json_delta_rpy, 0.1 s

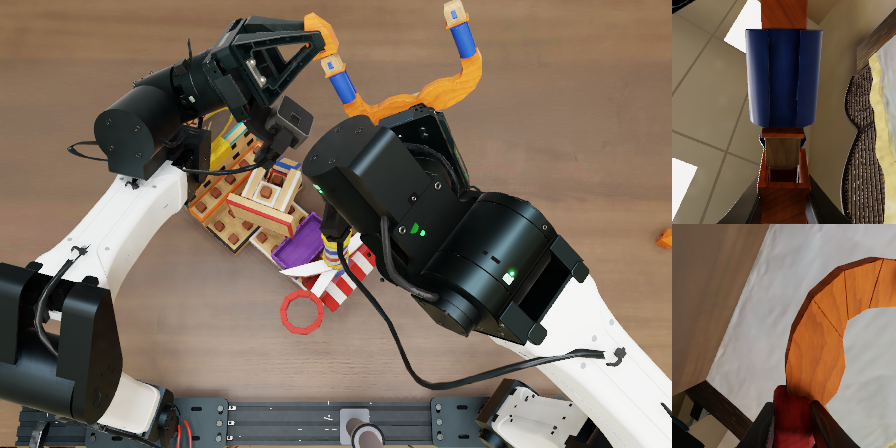R 285 -87 406, 84 -13 -52, 52 45 73, 19. L 350 13 444, 12 -89 43, 85 -13 -52, 19. Camera 32 -2 896, 29 -1 -96, 0 -100 1

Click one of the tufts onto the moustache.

{"right": {"grip": 0.00}, "left": {"position": {"x": -0.1, "y": -0.2, "z": -1.2}, "grip": 0.03}}
